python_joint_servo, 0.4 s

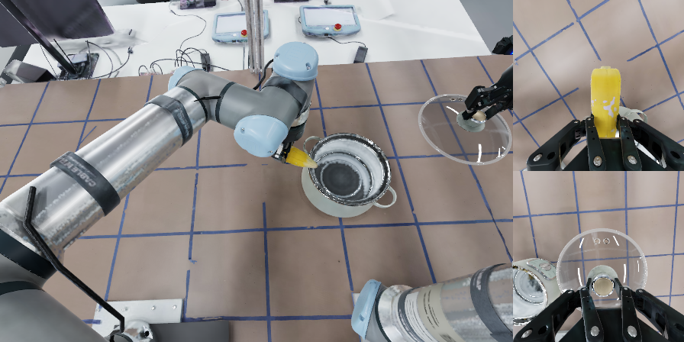R joints 56 -79 91 -103 -89 -31, 545 -577 245, 0 0 -100, -6 -100 0, 46. L joints -121 -113 -83 -74 90 -91, 488 -70 190, -1 0 -100, 88 -48 -1, 40. Camera 160 -6 785, 42 3 -91, -3 -100 -5
right.servo_j([0.974, -1.383, 1.583, -1.793, -1.550, -0.539])
right.gripper.move(0.046)
left.servo_j([-2.105, -1.972, -1.454, -1.285, 1.573, -1.595])
left.gripper.move(0.040)

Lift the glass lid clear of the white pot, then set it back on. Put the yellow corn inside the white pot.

right.gripper.move(0.006)
left.servo_j([-2.307, -2.231, -1.080, -1.402, 1.570, -1.799])
left.gripper.move(0.000)
